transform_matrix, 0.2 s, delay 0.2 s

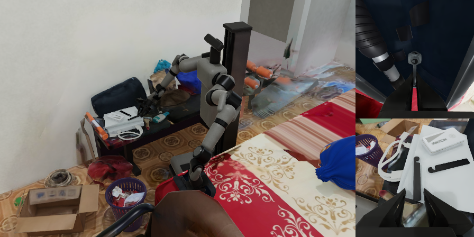R 343 -455 71, 69 23 -69, 31 -95 -1, 41. L 299 566 239, -28 11 -95, -95 14 29, 6. Camera 763 1490 1386, -29 -77 -56, -94 35 0
right matrix: 0.658 0.306 0.689 0.343 0.200 -0.952 0.232 -0.455 0.726 -0.015 -0.687 0.071; gripper: 0.041
left matrix: -0.164 -0.947 -0.276 0.299 -0.984 0.139 0.109 0.566 -0.065 0.290 -0.955 0.239; gripper: 0.006

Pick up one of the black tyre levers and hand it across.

right matrix: 0.662 0.305 0.685 0.344 0.202 -0.952 0.228 -0.458 0.722 -0.012 -0.692 0.070; gripper: 0.000
left matrix: -0.165 -0.947 -0.274 0.299 -0.984 0.140 0.110 0.565 -0.066 0.288 -0.955 0.235; gripper: 0.021
